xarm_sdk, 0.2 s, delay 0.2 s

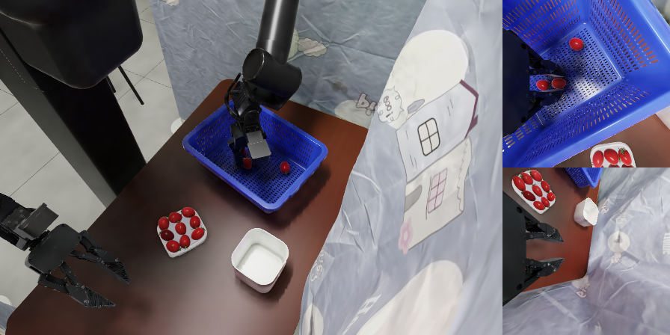R 160 -300 184, 78 0 -63, 10 -99 12, 40. L 179 174 31, 0 1 -100, -71 -70 0, 32. Camera 453 -306 803, -27 50 -82, 88 48 0
right.set_servo_cartesian([159.6, -299.6, 183.7, 169.1, -50.0, 14.1])
right.set_gripper_position(328)
left.set_servo_cartesian([178.9, 174.5, 31.2, -179.7, 0.5, -45.3])
left.set_gripper_position(266)

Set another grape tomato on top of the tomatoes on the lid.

right.set_servo_cartesian([159.7, -299.5, 183.8, 169.2, -50.0, 14.1])
right.set_gripper_position(325)
left.set_servo_cartesian([176.9, 172.5, 47.1, -180.1, 0.5, -45.6])
left.set_gripper_position(185)
